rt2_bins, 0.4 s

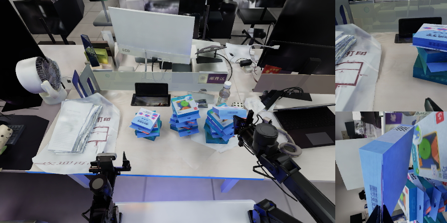R 323 -211 292, 95 16 -26, -27 2 -96, 2. L 244 313 142, 99 5 -15, 4 -100 -7, 88. Camera -99 62 858, 63 1 -77, -1 -100 -2

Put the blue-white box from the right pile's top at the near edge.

0 92 136 120 129 130 126 255 128 128 128 128 128 128 0
